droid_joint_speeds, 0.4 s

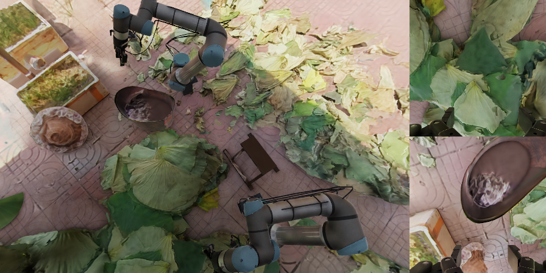R joints 54 -125 110 -93 -74 -36, 373 -562 601, 39 7 -92, -6 100 5, 65. L joints 72 -126 111 -102 -81 -16, 379 614 617, 47 2 -88, -2 100 1, 87. Camera 295 418 1712, -14 -29 -95, -90 44 0

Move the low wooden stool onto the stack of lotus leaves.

[0.79, 0.22, 0.00, 0.20, -0.27, 0.48, 0.27, 0.00, 0.00, 0.00, 0.00, 0.00, 0.00, 0.00]
